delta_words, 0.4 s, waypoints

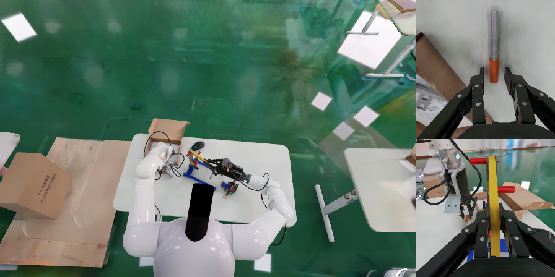R -2 1257 608, -89 10 44, 45 1 89, 12. L -295 1477 639, -16 98 12, -51 2 -86, 30. Camera 1495, 1 85 52, 100 -1 0

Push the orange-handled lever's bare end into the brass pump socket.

R right 0 tipaway 0 close 9 L right 3 down 3 tipright 1 close 29
